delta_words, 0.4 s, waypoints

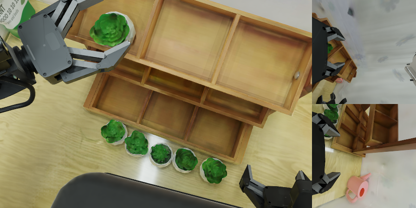R 258 760 36, 7 59 80, 99 3 -11, 107. L -60 432 222, 88 4 48, 47 15 -87, 75. Camera 906, 0 97 23, 100 0 0

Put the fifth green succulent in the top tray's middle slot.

L left 29 down 27 near 102 tipnear 6 cw 19 tipright 9 open 1
